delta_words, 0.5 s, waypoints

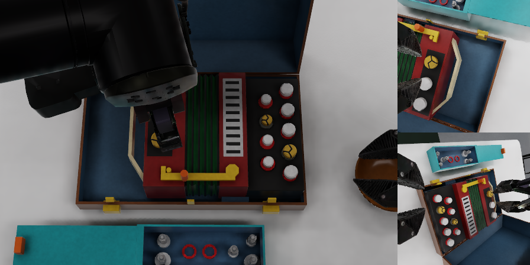R 199 708 222, -70 68 22, 30 0 95, 30. L -54 749 300, 5 100 3, -26 -2 96, 36. Camera 861, -1 93 36, 100 1 0

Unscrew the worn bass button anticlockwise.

R right 1 up 1 tipright 1 close 1 L left 14 up 2 near 10 cw 67 tipleft 3 close 1
